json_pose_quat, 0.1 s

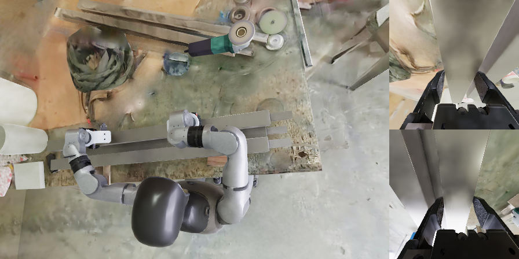R 249 9 152, 5 -4 -100, 99 14 5, 50. L 193 465 151, 1 33 -94, -99 -11 -5, 51. Camera 154 -205 857, 11 31 -94, 4 -95 -31
{"right": {"position": [0.249, 0.009, 0.152], "rotation": [0.031, 0.658, 0.753, 0.004], "gripper": 0.050}, "left": {"position": [0.193, 0.465, 0.151], "rotation": [0.129, -0.736, 0.655, 0.110], "gripper": 0.051}}

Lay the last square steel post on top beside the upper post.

{"right": {"position": [0.220, 0.023, 0.150], "rotation": [0.001, 0.661, 0.750, -0.015], "gripper": 0.010}, "left": {"position": [0.163, 0.479, 0.146], "rotation": [0.105, -0.733, 0.659, 0.128], "gripper": 0.008}}
